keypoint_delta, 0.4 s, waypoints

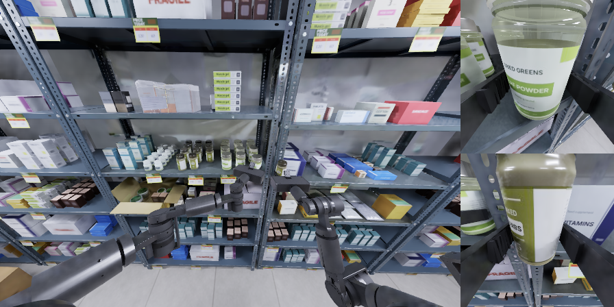R 302 449 638, 1 17 98, 100 0 -1, 55. L 165 447 708, 47 18 87, 88 0 -47, 65. Base. Camera 496, 0 45 89, 100 0 0

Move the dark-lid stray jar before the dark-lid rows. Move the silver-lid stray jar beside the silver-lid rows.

R500500500507499500493499500 L504501506494501504504501498 B500500500
